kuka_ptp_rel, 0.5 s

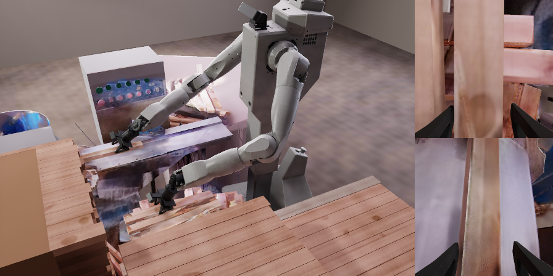R joints -49 -9 54 42 -40 -38 -27, 858 -106 35, 70 -20 -68, 14 -90 41, 54. L joints 38 41 -60 -61 94 31 -18, 704 316 -77, 48 -16 -86, 15 -96 26, 55. Torso joints -237. Base. Head 3 58. Camera 863 1637 1240, -24 -79 -56, -95 30 0

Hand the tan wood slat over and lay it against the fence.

R: PTP_REL {A1 -0.20, A2 0.04, A3 0.31, A4 -0.17, A5 -0.07, A6 0.18, A7 0.68}
R: GRIP(54.5)
L: PTP_REL {A1 0.00, A2 -0.07, A3 0.00, A4 0.00, A5 -0.03, A6 0.00, A7 0.00}
L: GRIP(55.9)
